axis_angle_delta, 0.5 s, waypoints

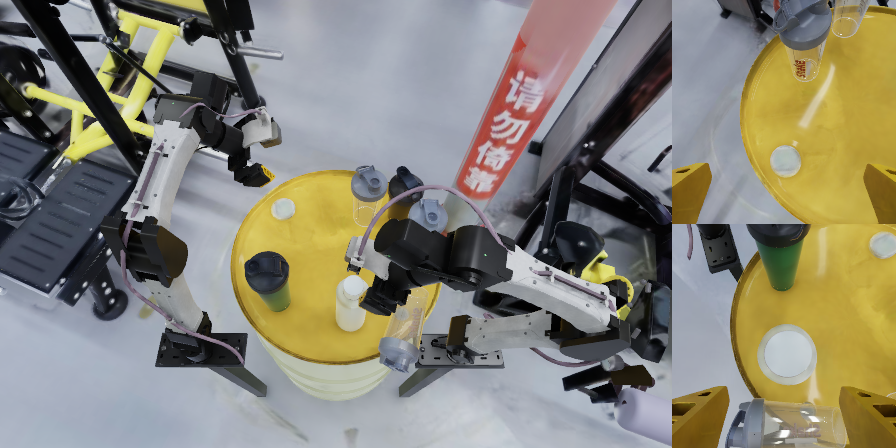R 71 -79 286, 16 53 -83, 96 -30 -1, 66. L 364 138 293, 18 -64 -74, -98 -13 -13, 93. Camera -199 -17 986, 49 0 -87, 0 -100 0

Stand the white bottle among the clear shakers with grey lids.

right position: 0.8 2.0 -5.1; rotation: 0.54 -0.47 -0.70 0.4; gripper: 6.7
left position: 0.0 0.0 0.0; rotation: -0.81 0.48 -0.33 0.2; gripper: 9.4
